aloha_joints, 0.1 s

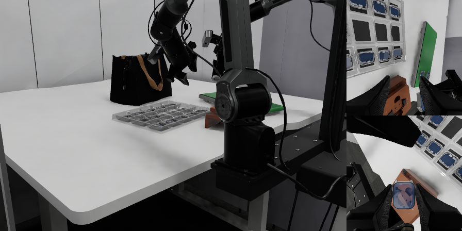R joints 30 110 -82 41 59 -36, 305 10 158, -11 60 -79, 69 -53 -50, 36. L joints -13 102 -65 -58 45 19, 364 79 155, 22 -69 -69, 2 -71 71, 46. Camera -343 810 302, 70 -66 -27, -68 -73 0
[-0.233, 1.777, -1.133, -1.013, 0.785, 0.327, 0.46, 0.527, 1.924, -1.429, 0.708, 1.022, -0.634, 0.36]

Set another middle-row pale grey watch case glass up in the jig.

[-0.235, 1.778, -1.132, -1.012, 0.770, 0.346, 0.47, 0.649, 1.868, -1.392, 0.509, 1.008, -0.879, 0.31]
